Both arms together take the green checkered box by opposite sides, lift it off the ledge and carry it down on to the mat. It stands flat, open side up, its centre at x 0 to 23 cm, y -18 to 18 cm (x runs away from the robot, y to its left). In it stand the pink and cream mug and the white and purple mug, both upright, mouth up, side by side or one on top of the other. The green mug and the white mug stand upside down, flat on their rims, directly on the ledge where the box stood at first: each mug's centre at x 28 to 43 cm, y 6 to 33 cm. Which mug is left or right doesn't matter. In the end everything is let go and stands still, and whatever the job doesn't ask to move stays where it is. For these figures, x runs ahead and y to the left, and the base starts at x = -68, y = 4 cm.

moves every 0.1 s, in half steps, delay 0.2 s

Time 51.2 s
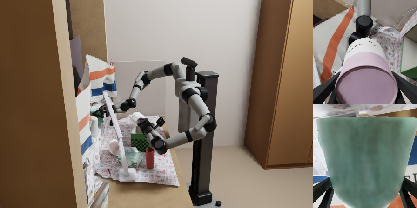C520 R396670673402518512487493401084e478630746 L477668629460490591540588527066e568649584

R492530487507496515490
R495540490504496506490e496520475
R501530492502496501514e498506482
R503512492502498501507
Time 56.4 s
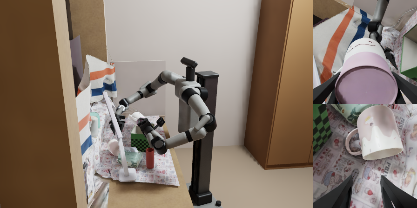C520 R433712671510568427410475464038e491656769 L477668629460490591540588527066e568649584

R503512497473506469500
R503512497475508470500
R503512497473508469500
R505510498473506469500
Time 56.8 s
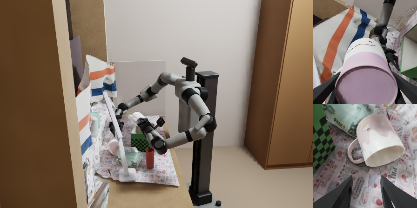C520 R433714671519551416405489471038e492663766 L477668629460490591540588527066e568649584

R504512499475506470500
R503510499476506472500
R501506498483504481500
R501506498485504484500
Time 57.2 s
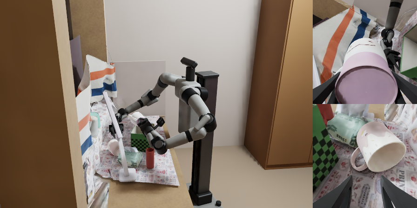C520 R433716671524531408403505476038e494670763 L477668629460490591540588527066e568649584

R501504498481504481500
R500508500481506481500
R504510499485504482500
R503504499491502490500
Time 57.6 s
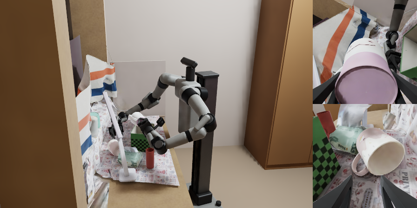C520 R433717671525517405404515478038e495674760 L477668629460490591540588527066e568649584

hold
hold
hold
hold
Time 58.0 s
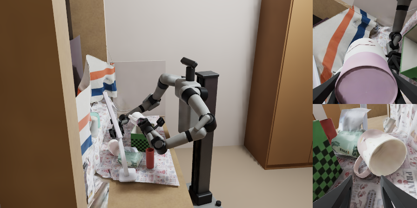C520 R434718671525510404405520478038e495677757 L477668629460490591540588527066e568649584

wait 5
R502502482496496501500
R505506462494490500500
R511506446494488500500
R508498443495490502500
R507494450497494503500
R511498457
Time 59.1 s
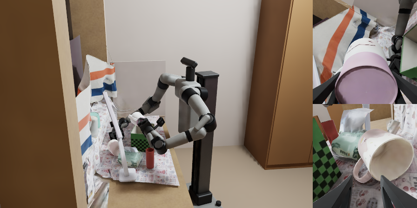C520 R435720665529505404406521473038e495680751 L477668629460490591540588527066e568649584

R513504462
R513504464
R508502477502498501463
R505500491502498501463
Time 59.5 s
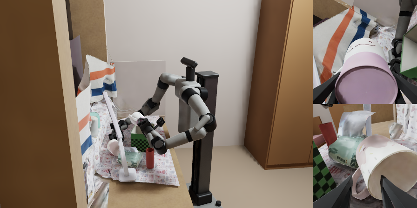C520 R437720658530504405406520471038e494681747 L477668629460490591540588527066e568649584

R501500496504498501477
R501502498504500501495
R503502497
R503502497
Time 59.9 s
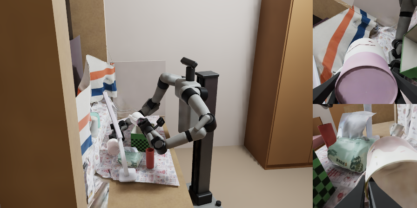C520 R437719656530503405406520471004e494681746 L477668629460490591540588527066e568649584

R502480501
R501458503
R502442507
R500440511
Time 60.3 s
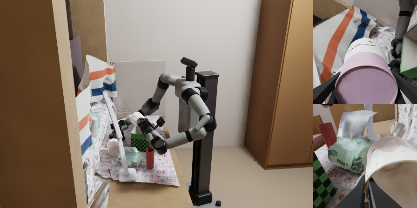C520 R438718655531505405407520470004e494680748 L477668629460490591540588527066e568649584

R501464509
R500488506
hold
hold
